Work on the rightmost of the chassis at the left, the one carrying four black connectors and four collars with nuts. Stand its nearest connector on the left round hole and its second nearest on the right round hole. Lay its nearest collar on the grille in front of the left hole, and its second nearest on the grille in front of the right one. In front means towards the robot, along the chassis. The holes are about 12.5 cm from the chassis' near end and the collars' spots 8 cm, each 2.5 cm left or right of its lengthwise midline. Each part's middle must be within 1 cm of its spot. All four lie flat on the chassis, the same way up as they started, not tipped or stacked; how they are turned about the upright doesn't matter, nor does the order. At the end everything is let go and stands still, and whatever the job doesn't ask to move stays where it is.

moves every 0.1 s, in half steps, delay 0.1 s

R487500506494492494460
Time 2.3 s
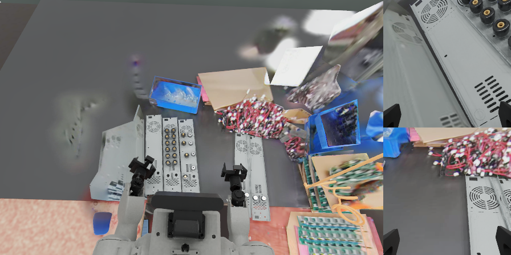C562 R563794351503535594600501496089e552785193 L439795354503562578584541464090e427787207

R480496513490484488460 L496506498
R455490530483466478470 L496506498
R445486541476456468491 L498504497
R433484551473450463500e648512611 L498504497
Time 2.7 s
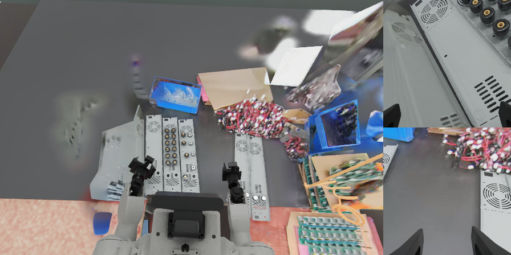C562 R556796354493545589599494511044e561786198 L439795354503562578584541464090e427787207

R429484556474446460500e657504643 L498504497
R424490562470442458500e662492673
R421498566467440454500e588504681
R418504571464436449500e489522687
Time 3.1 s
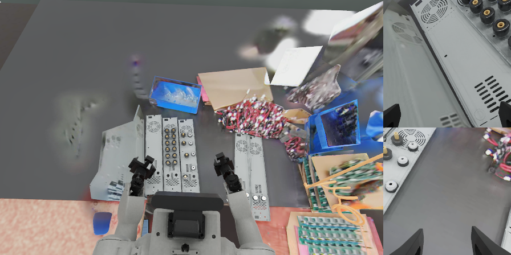C562 R543796360478560577589481541044e579788216 L439795354503562578584541464090e427787207

R409506577461434449500e472518705
R398514574454430449500e488500726
R396518575452426445500e515476749
R405526577450424439500e527454763
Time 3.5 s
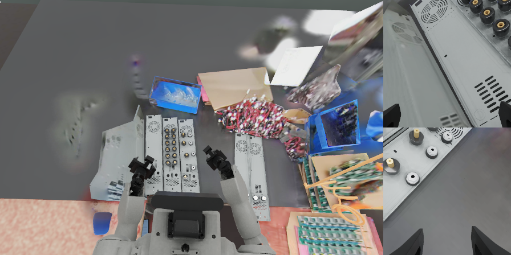C562 R531798367470574560569473567044e580790236 L439795354503562578584541464090e427787207

R408534578446418433500e524436776
R414546573443412428500e517422781
R423556572439406423500e505408787
R435568565438400416500e494396782
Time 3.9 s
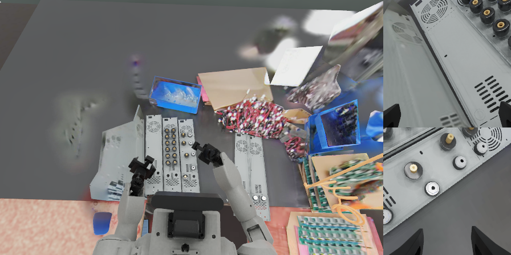C562 R519802372468585542547475585044e581787256 L439795354503562578584541464090e427787207

R449580557434396411500e485386778
R468578550438404414500e484386755
R487572542443412418500e483386732
R503572537453428425500e486398694
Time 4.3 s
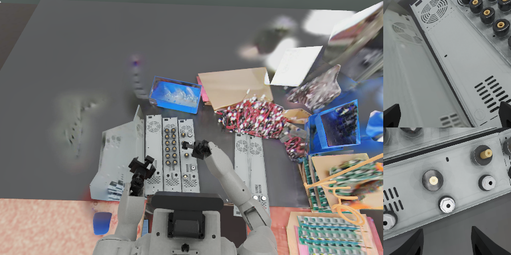C562 R509810375474594522518483597044e580782274 L439795354503562578584541464090e427787207

R509570532463442436500e488414659
R517558529473456448500e492426625
R522544526482472462500e497442593
R521522525491484475500e499460560
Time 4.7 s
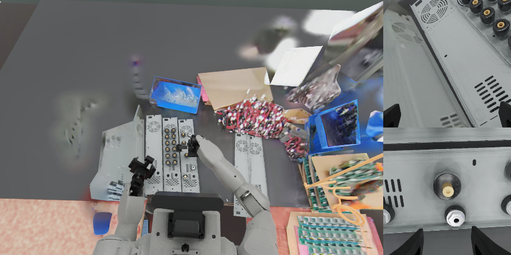C562 R506820376492600503492497600044e579774290 L439795354503562578584541464090e427787207

R515500523498494489500e500480529
R507490514
R502496503
hold
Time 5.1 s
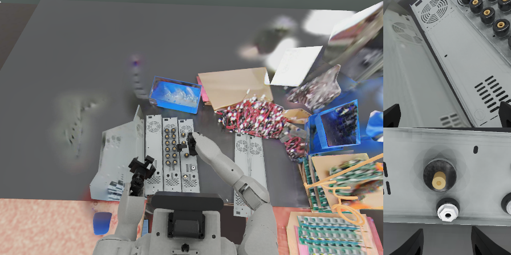C562 R509821379501600500487500599044e579770297 L439795354503562578584541464090e427787207

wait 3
R498518504
R496540505
R496546501
R497542495
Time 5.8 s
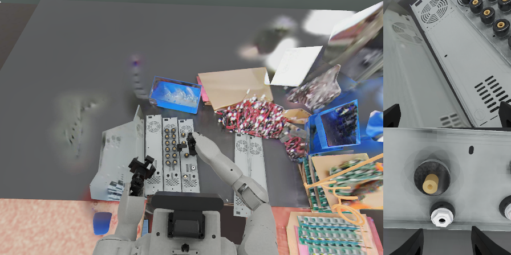C562 R509825380501600500487500599044e578770297 L439795354503562578584541464090e427787207

R498528497e505496504
R499518498e510492508
R504506502
R508500512
